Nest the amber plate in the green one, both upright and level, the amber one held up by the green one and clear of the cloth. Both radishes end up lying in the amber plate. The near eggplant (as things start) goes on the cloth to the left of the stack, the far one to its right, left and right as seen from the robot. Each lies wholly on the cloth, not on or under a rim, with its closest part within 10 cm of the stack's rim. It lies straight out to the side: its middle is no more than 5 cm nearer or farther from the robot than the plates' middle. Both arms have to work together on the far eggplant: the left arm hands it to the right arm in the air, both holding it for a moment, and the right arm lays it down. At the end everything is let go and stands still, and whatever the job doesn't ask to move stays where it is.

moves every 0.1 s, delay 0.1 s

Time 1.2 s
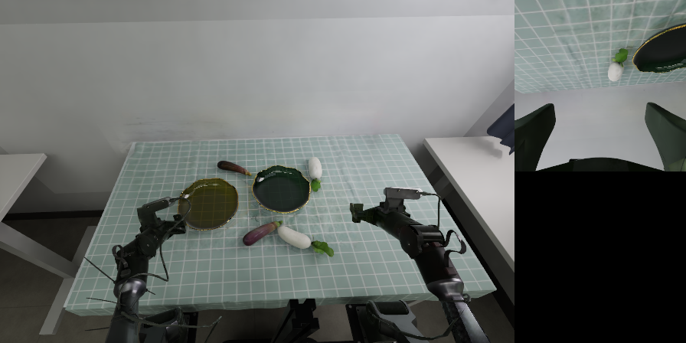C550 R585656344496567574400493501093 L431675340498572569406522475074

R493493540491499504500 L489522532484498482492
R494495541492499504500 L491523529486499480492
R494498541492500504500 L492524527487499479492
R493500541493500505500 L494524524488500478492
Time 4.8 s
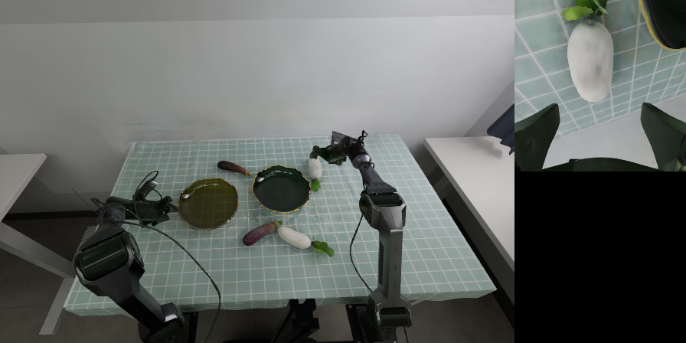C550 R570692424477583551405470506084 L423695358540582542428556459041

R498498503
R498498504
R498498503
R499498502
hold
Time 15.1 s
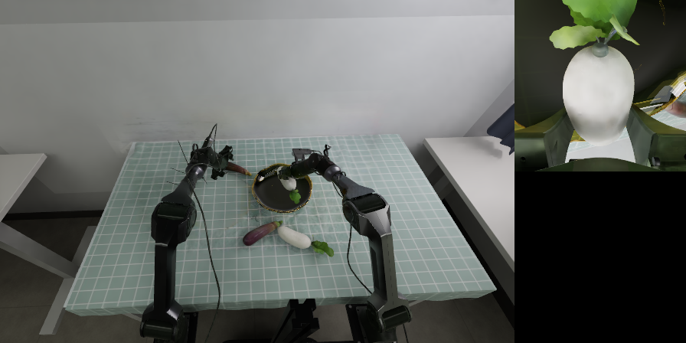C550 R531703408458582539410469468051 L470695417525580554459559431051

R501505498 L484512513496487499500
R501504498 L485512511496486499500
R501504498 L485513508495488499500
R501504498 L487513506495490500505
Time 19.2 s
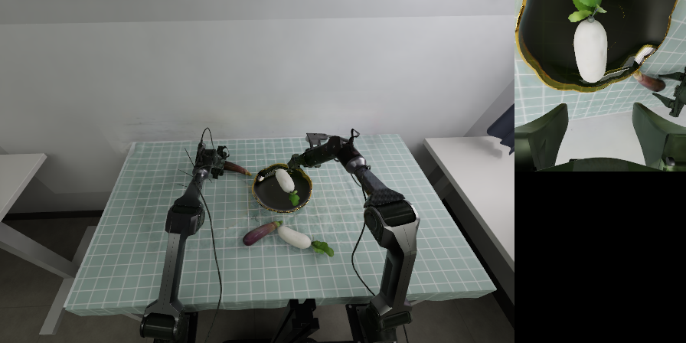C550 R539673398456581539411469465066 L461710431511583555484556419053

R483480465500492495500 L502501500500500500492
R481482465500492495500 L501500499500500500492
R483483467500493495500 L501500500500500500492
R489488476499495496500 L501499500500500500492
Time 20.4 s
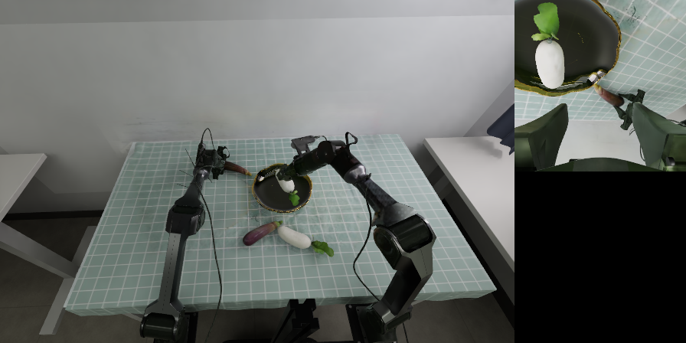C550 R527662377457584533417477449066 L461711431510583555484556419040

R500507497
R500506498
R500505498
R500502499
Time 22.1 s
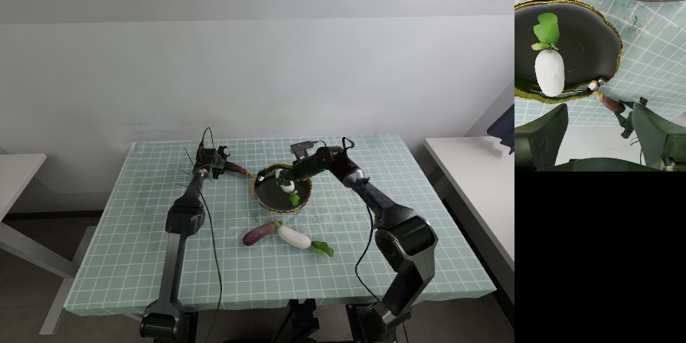C550 R527666375458585533417478449066 L462708429514584553480555419039

L516464479501514501490
L522472476500513501490
L527479474499512501490
L532482473499511501490
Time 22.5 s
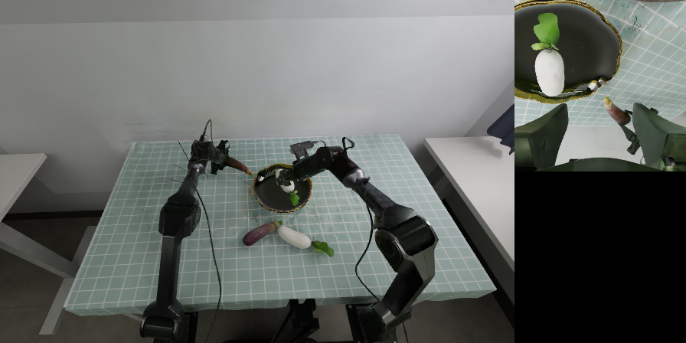C550 R527666375458585533417479449066 L467696424521583552470556423039

L534483472500511501490
L534484472500511500490
L533483474501510500490
L532482476501510500490
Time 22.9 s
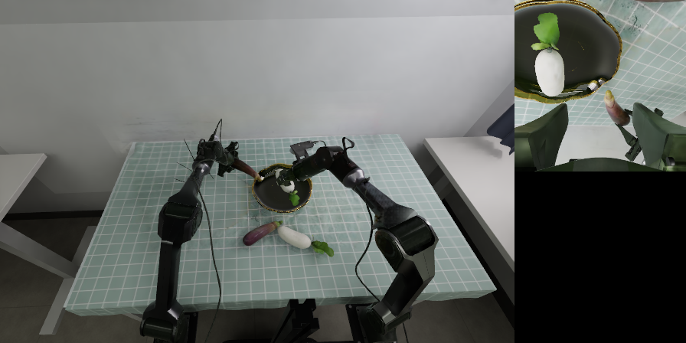C550 R527666375458585533417479449066 L478690415527583548461555426039

L532481476502510500490
L532482475501510501490
L532483473501510501490
L533484472500510501490
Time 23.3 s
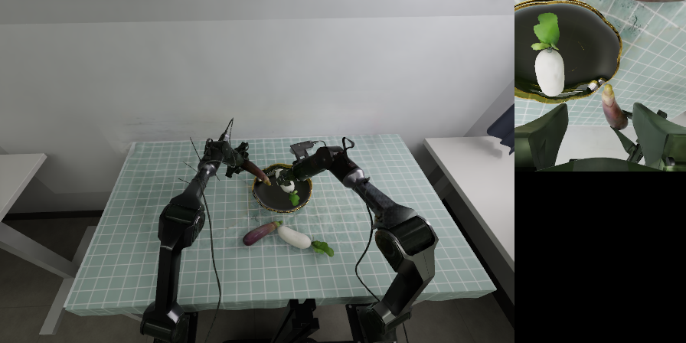C550 R527666375458585533417479449066 L490684408533582546454557432039

L532485472500510501490
L532485472499510501490
L532489472499511501490
L534492472500512501490
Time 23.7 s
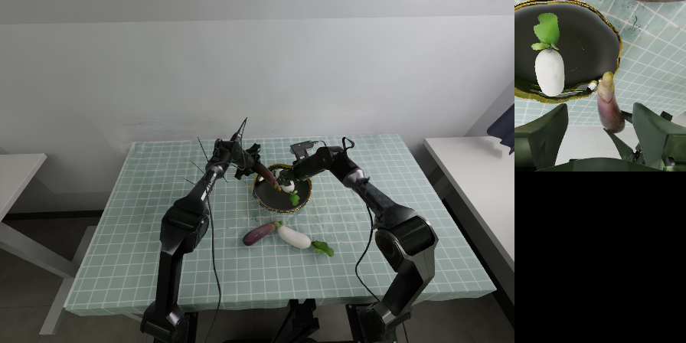C550 R527666375458585533417479449066 L501679400537583542447556437039

R495510504 L527503480501509500490
R491519508 L520514488501505500490
R488525511 L510514495
R488528511 L504508499
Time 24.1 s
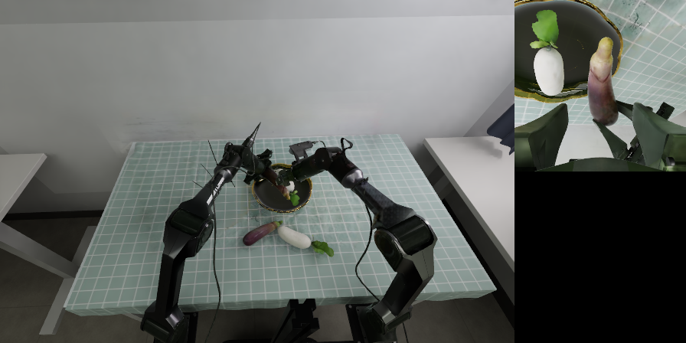C550 R526668376458584534417479449066 L511679394541583538441556442039

R489527510 L500504501
R493518507 L499503501
R493515506 L499502501
R494514505 L499502501
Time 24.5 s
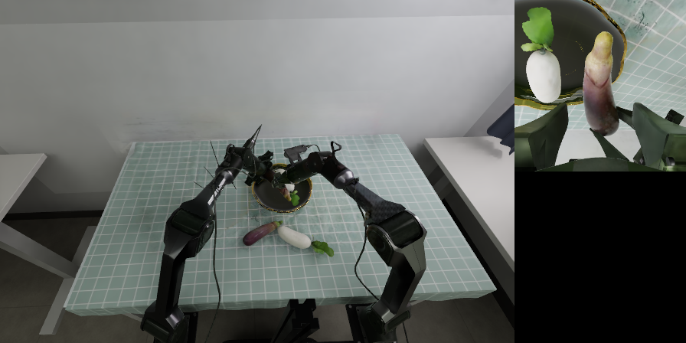C550 R523674379458584534417479449066 L511681394541583538441556442039

R493515505
R494513505
R494513504
R494513504
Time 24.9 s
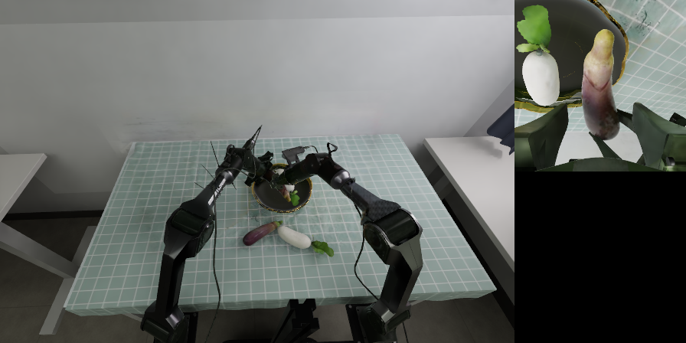C550 R522677380459584534417480449066 L511681394541583539441556442039

R494511504
R495511504
R495510503
R496507503
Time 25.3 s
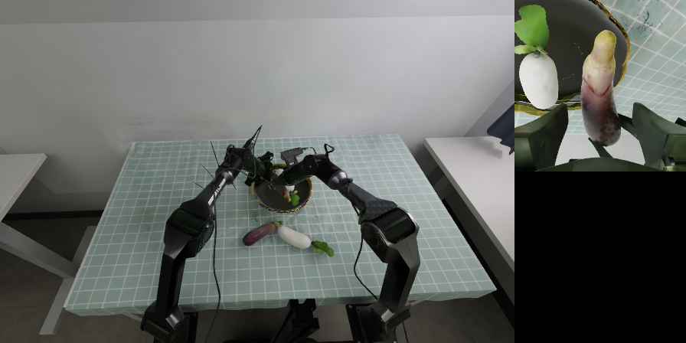C550 R521679381459585534417480449066 L511681394541583539441556443039

R496506502
R497505502499501501460
R497505502499501501460
R497505502499501501460
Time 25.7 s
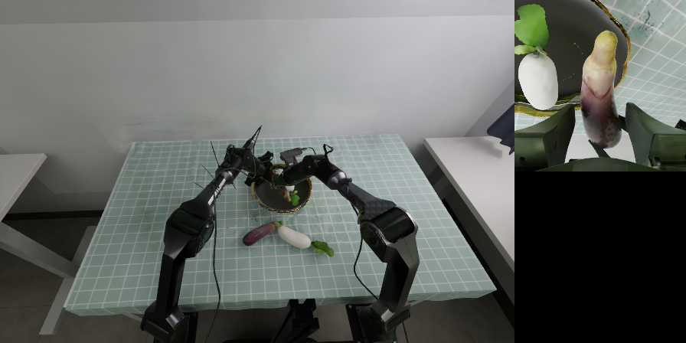C550 R521680381459585534417480449044 L511681394541583539441556443039

R497504501499501501465
R498503501499501501468
R499502501499501501468
R499502500500500500468
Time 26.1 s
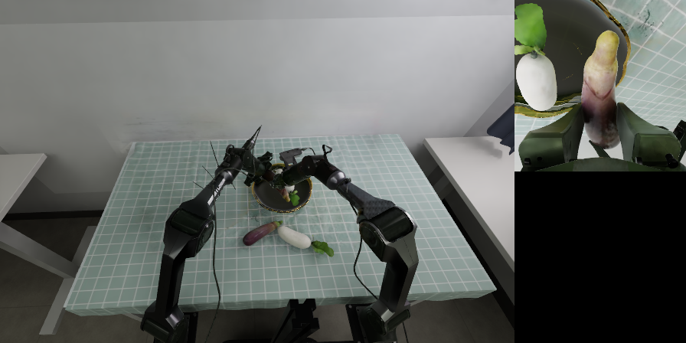C550 R520680381458584534417480449033 L511681394541583539440556443039

L501498500
L501498500
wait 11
R501501500499500500506 L501499500500500500530
L501499500500500500530
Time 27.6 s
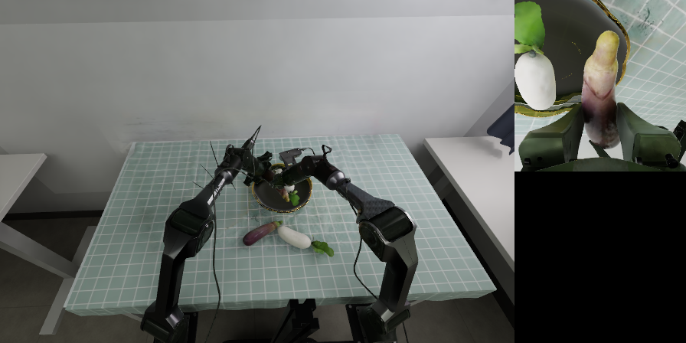C550 R520680381458584534417479449033 L510681394540583539440556442043

L500500500500501500519
R501496500 L497504500
R500494500 L496505500
R500494500 L497505500
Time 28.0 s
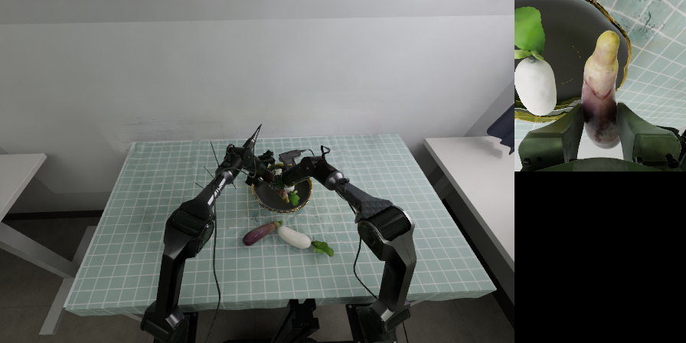C550 R520682381459585533416479449033 L512680394541582540442557442067

R500495500 L497505500
R500495500 L490496498500503503500
R500495500 L482486497501505504500
R511498501501504501500 L474478493502508505500
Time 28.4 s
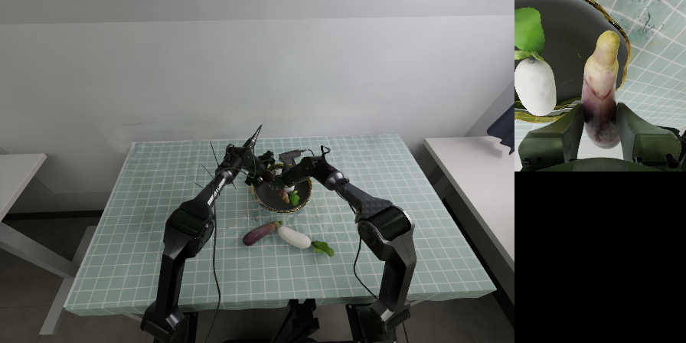C550 R520682381459585532416479449033 L511680394541583539439556444067

R523502503501508501500 L470472490503511505500
R534506505501512500500 L474478485504515506500
R541509508501515500500 L478489480505518507500
R543509509502516500500 L485503477505520509500
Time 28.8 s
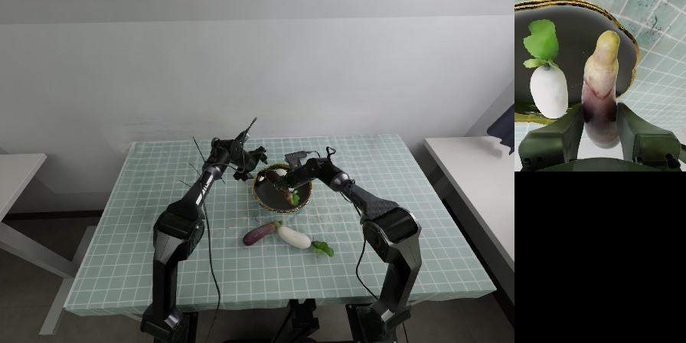C550 R526683381461585535413478455033 L502671391542583537430555455067

R544509509502515500500 L489510476505522509500
R545509509502515499500 L493514475505522509500
R546509509502515499500 L494516474506522509500
R545509509502515499500 L495518473507522509505
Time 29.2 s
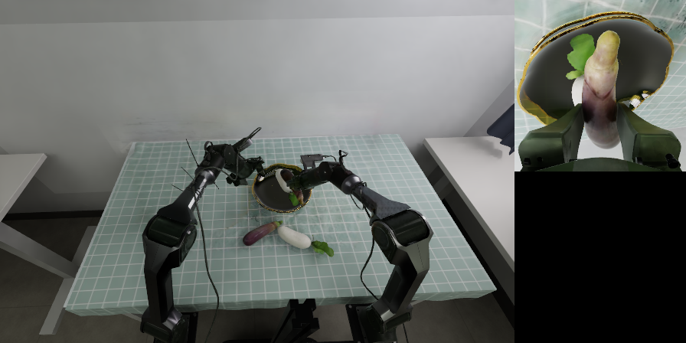C550 R539686383466585541407477471033 L499673382543585530416550478067

R545509508502515499500 L497519473508522509505
R545509508502515499500 L498519473508522509500
R546509507502515499500 L500519473508522508500
R545511508502515499500 L499519473508522508500
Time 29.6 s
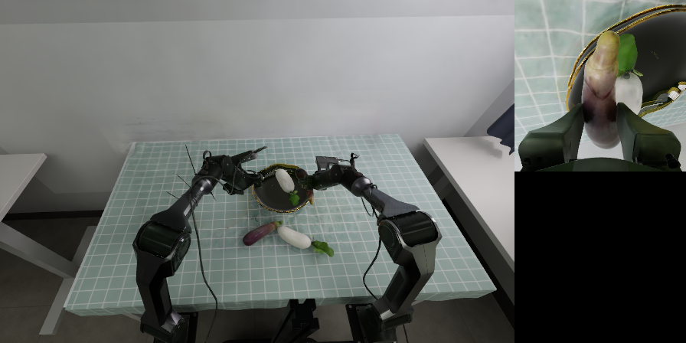C550 R552689386473585546404477487033 L498679372541588525409542503071

R544513508502516499500 L499519473507522508500
R540519508502515498500 L499519472507522509500
R537526508501513498500 L499519472507522509500
R527534508501508498500 L498520472508522509505
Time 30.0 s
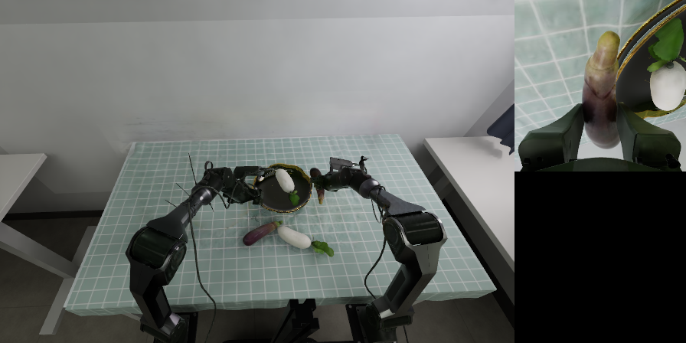C550 R565692389482584551403477503033 L498685362539590521410533529071

R520541508500504498500 L497520473508522509505
R512538506 L497521473508522509500
R506532505 L497520474508522509500
R504521503 L497514482506515507500
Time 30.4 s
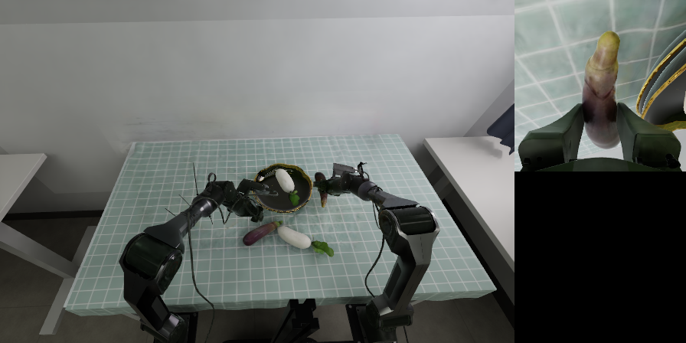C550 R570703391485585551403478507033 L498691353536591518418522553075

R504516502 L497512485505513506500
R504514501 L497511486505512506500
R504513501 L497512485504512506500
R504513500 L497511488504510505500
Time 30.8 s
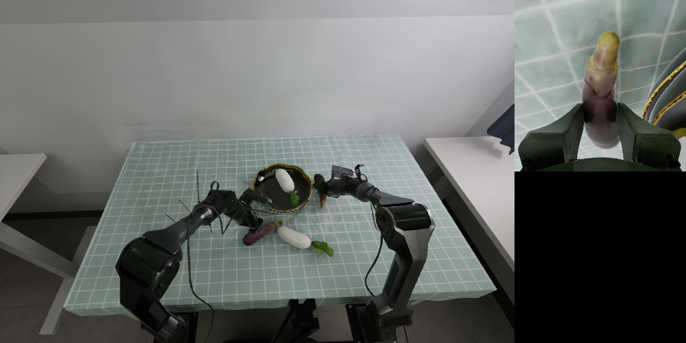C550 R570707392485584552403478507033 L497695347534593517426515566075

R504511499 L497509490503508504500
R504510499 L498508492503507504500
R504509499 L498507492503507504500
R504509499 L498507492502507504500
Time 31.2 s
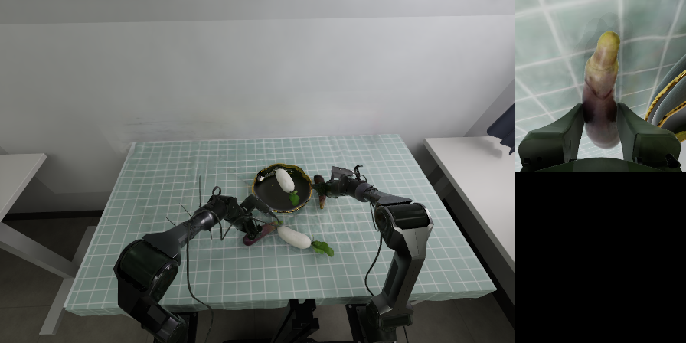C550 R570708392485584552403478507033 L497697343532593517433510573075

R504509499 L498507492502506503500
R504509499 L498507493502505503500
R504509499 L498505495502504502500
R504508499 L498504498501502502500
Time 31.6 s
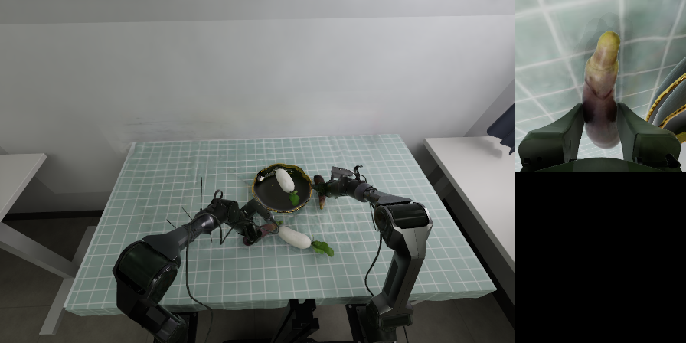C550 R570709392485584552403478507033 L497698341531594516437507577075

R503506499 L498503499
R503504499 L499502499
R502504499 L499503499
R501503499 L499503499
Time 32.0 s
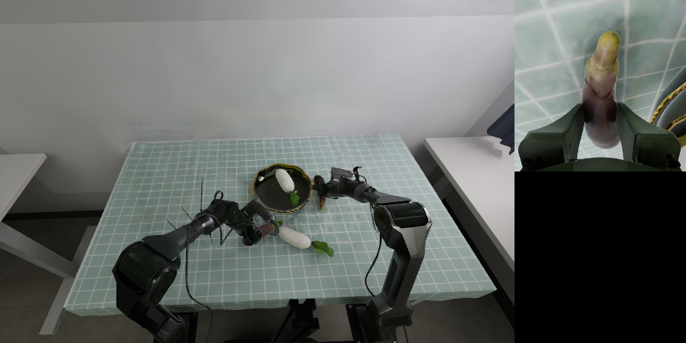C550 R571709392486584552403479507033 L497698341530594516438506578075

R501503498 L499502500
R501503498 L499502500
R501502498
R501502499
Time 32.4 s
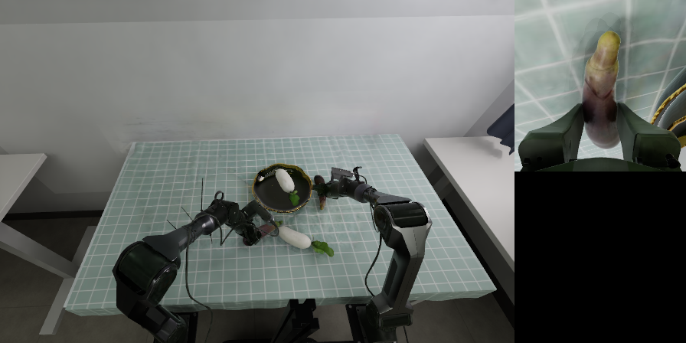C550 R571710392486584553402479507033 L497699341529594517439505579075

R500502499
R500502498
R500502499
R500502499
R500502499
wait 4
R500501499499500500516 L502512501500500500506
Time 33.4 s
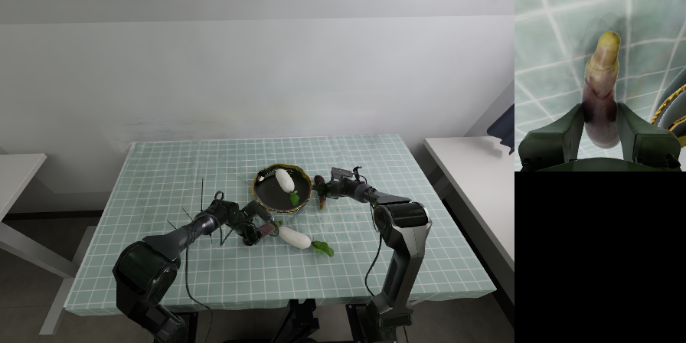C550 R571710392486584553403479507033 L497699341529594517438505579075

R500501499499500500516 L504523502500500500506
R501489495500500501509 L506527503
R502471493 L507525503
R499462487 L507519503
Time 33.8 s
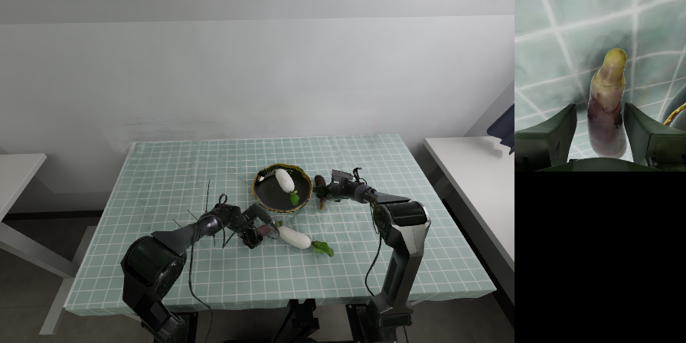C550 R572712390486586549403479509048 L497706341528594516438505578080

R495456483503498499500 L505515502
R490462480503490497505 L504510502
R485470479502483496505 L503507501
R479478476502476494507 L503503500
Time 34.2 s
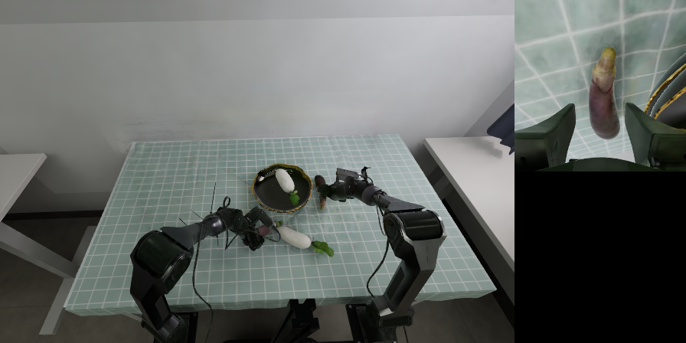C550 R572703384485586548402480506052 L498711342529594517438505578080

R474482474502475494505 L502501500
R470484472503475495507 L501500500500501499460
R469485471503475495505 L501500500500501499460
R469486471502475495507 L501500500500500499460
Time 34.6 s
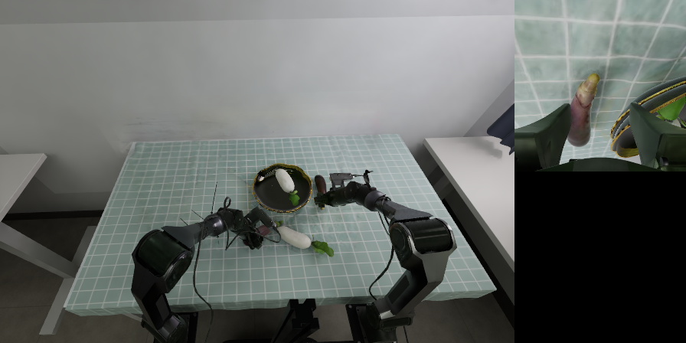C550 R566701374478588542403486480061 L499712342529594517438505578057

R469486471502474495505 L501500500500500500460
R469487470502474495507 L500500500500500500460
R469487470502474495505 L500500500500500500460
R469488469502475496506 L499488500500496500461
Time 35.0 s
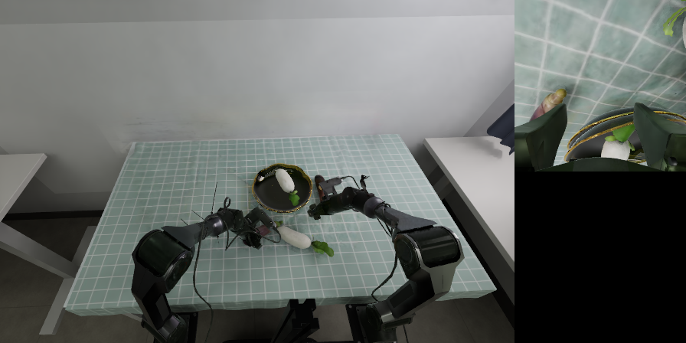C550 R558700363473590534412491454069 L499712342529594517438505579040

R470488469503475495505 L497476500500492500461
R471489469503475495507 L494467507500487499490
R471489469502474495505 L492462516500485499490
R472489469502474495507 L489466526501481499490
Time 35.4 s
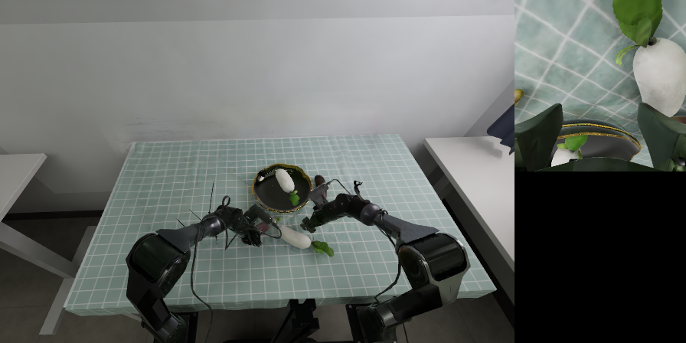C550 R549699351469592525426494433078 L498706342527594518432506573040

R472489468502474495505 L486471534501479499490
R474490471503476495506 L484478538501479500490
R477490474503478495500 L483483540501480500490
R485490484503485497500 L483489540500481500490
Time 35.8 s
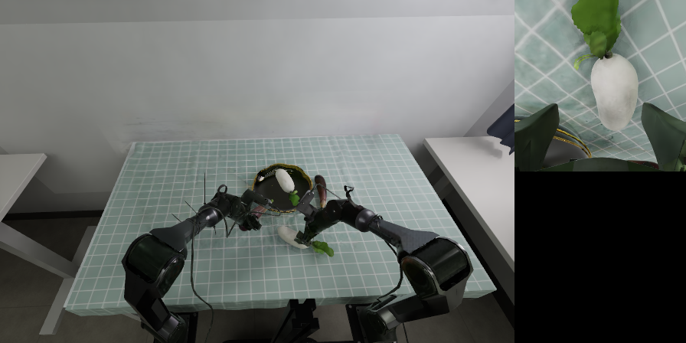C550 R541699341469594516446497416086 L494698353524594525417506556040

R491490493503492499500 L482491540500482501490
R495490499503496501500 L482491540500483501490
R496490501503497501500 L483491540500483500490
R496490501503497501500 L482492540500482500490
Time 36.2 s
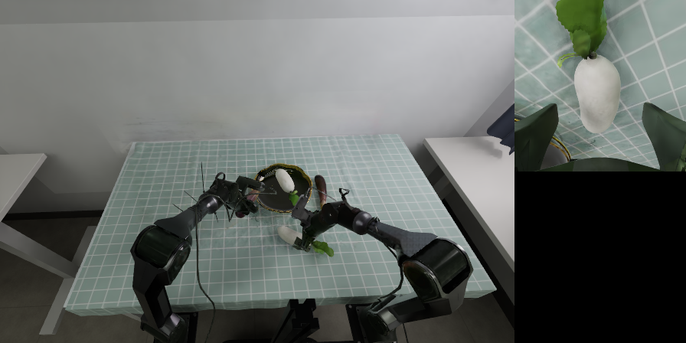C550 R539699337470595513453497412087 L488697366518594529408506539040

R496490501503498501500 L482493540500480500490
R497491502503498501500 L483500538500481501490
R497493503503499501500 L484506537501482501490
R498496502 L488515529501488501490
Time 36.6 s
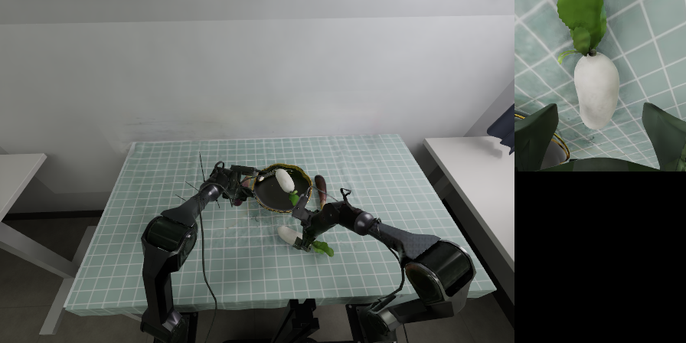C550 R539697337469594514454498411087 L483697378512594532402506519040

R498497502 L491518521501493501490
R499498502 L495516516501497500490
L497512513
L499508511503499500490
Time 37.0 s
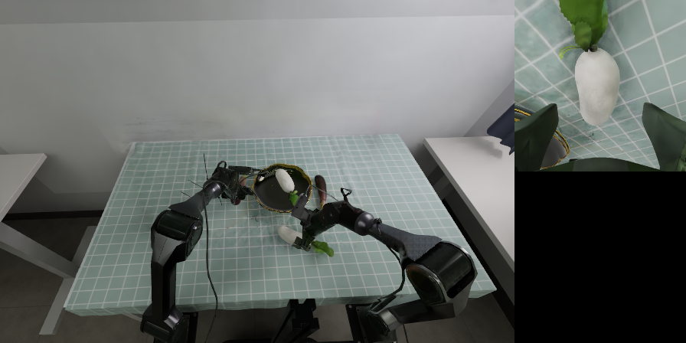C550 R539696337469594515455499411087 L481705383508595530401505511040

L499505509503500500490
L499504507
L499504505
L498505504
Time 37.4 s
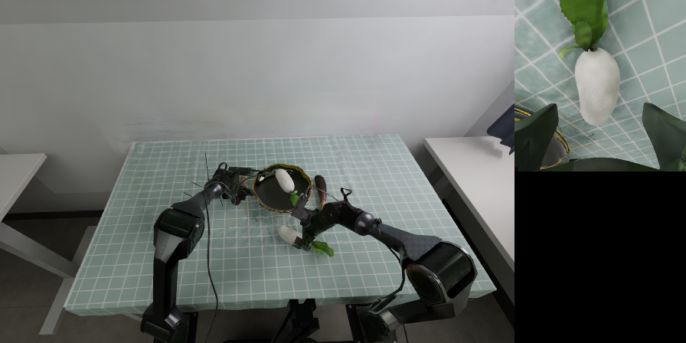C550 R539696337469594515455499411087 L481708385509595532401505511040

L498505503
L498505503
L498504503
L498502503
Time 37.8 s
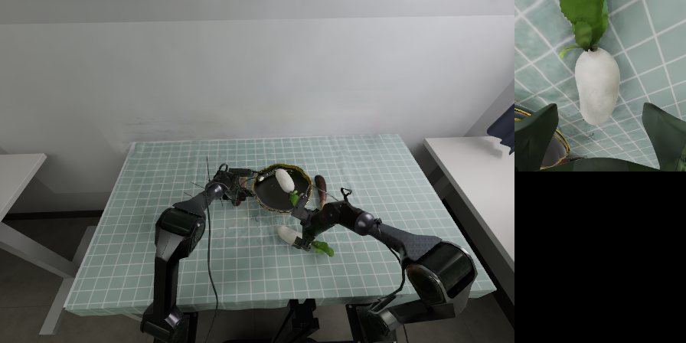C550 R539696337469594515455499411087 L481711385509594532401505511040

L498500503
L498498502
L498498502
L498498502
L498497502
L498497502
L498498502
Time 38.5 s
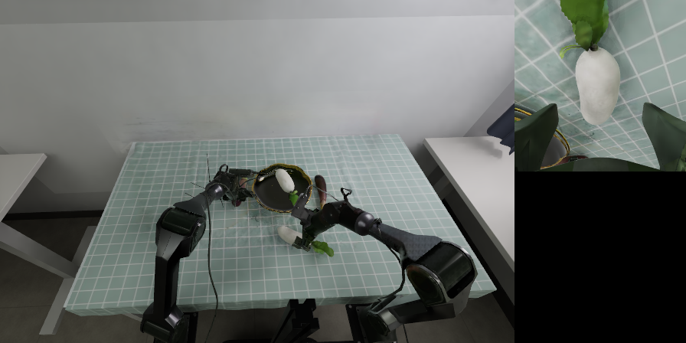C550 R539696337469594515455499411087 L481712385509594532401505511040

L499498501
L500498501
hold
hold
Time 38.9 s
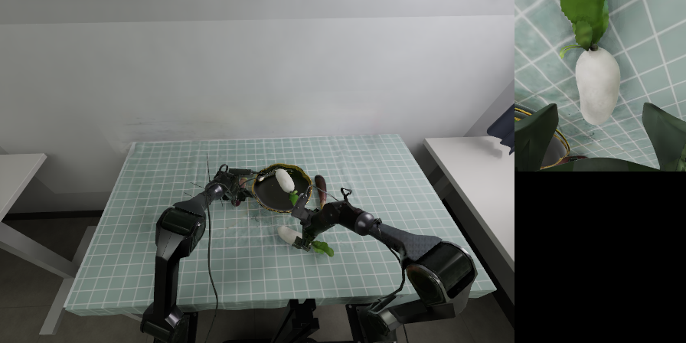C550 R539696337469594515455499411087 L480712386508594532401505511040

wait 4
R498510501 L500499500501500500516
R496520502 L500499501501500500516
R495528502 L499487497500500500513
R496533500 L497476493
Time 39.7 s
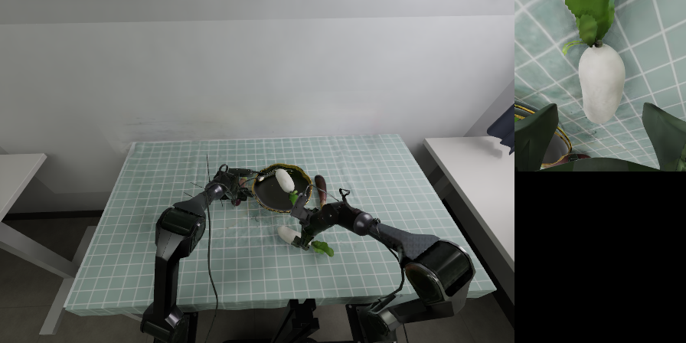C550 R538698339468593518455502411087 L480711386508594533401505511054

R496530498497500499500 L493467487
R496526498 L489463483
R497521497 L483466478498500500506
R499518497 L479472474497500501506
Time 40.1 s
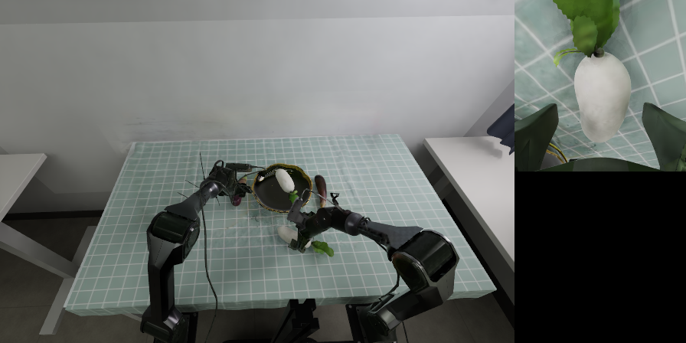C550 R536705340469593518455502411087 L479699383508593535401505510056

R500515496 L477477470497501501508
R500514495 L476479469497501501506
R500511495497500500500 L478483470497501500507
R501510495497500500500 L479486473497501500505
